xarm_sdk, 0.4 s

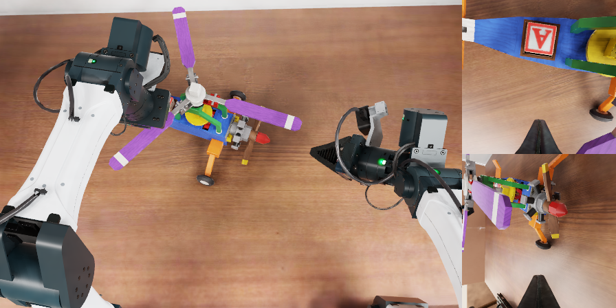R 301 -140 173, 42 76 -49, 0 -54 -84, 0. L 383 168 178, 25 -5 -97, -21 -98 -1, 0. Camera 24 20 904, 36 0 -93, -3 -100 -1
right.set_servo_cartesian([301.3, -140.2, 172.9, -120.4, -13.1, -21.3])
right.set_gripper_position(0)
left.set_servo_cartesian([383.0, 168.1, 178.4, -179.6, -14.7, -12.1])
left.set_gripper_position(0)

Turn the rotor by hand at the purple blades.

right.set_servo_cartesian([301.3, -140.3, 173.0, -120.4, -13.0, -21.3])
left.set_servo_cartesian([346.7, 139.4, 183.0, -179.7, -15.1, -17.5])
